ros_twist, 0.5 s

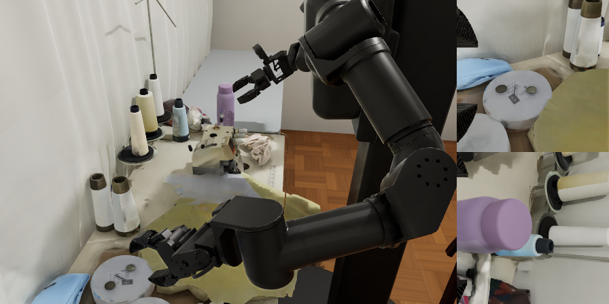R 302 -452 179, 80 32 -50, 37 -93 0, 105. L 364 434 179, 71 -31 -64, -58 26 -77, 63. Camera 107 989 799, 12 -85 -51, -99 -15 0

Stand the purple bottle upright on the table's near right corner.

right_twist: {linear: {x: 0.071, y: 0.031, z: -0.043}, angular: {x: 0.00, y: -0.01, z: 0.00}}
right_gripper: {position: 0.065}
left_twist: {linear: {x: 0.000, y: 0.000, z: 0.000}, angular: {x: 0.00, y: 0.00, z: 0.00}}
left_gripper: {position: 0.063}
